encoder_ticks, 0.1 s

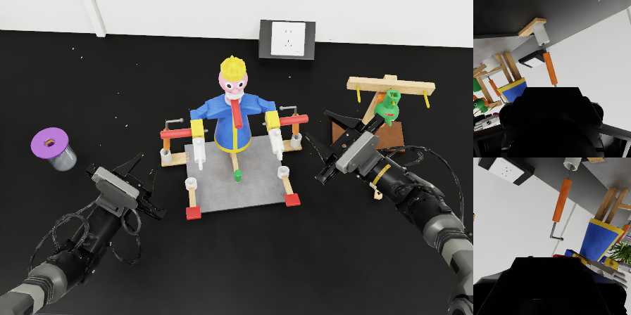R joints -4 124 -80 -64 -53 23, 560 -185 175, 78 62 -7, -60 71 -38, 49. L joints -9 119 -56 22 -51 10, 513 153 127, 89 -44 -11, 44 81 38, 30. Camera 135 -4 824, 49 -2 -87, -3 -100 1
2008,3459,1133,1323,1447,2313,49,1948,3398,1414,2296,1467,2166,30

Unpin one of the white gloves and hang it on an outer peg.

2012,3422,1153,1307,1416,2214,50,1931,3379,1444,2266,1449,2321,30
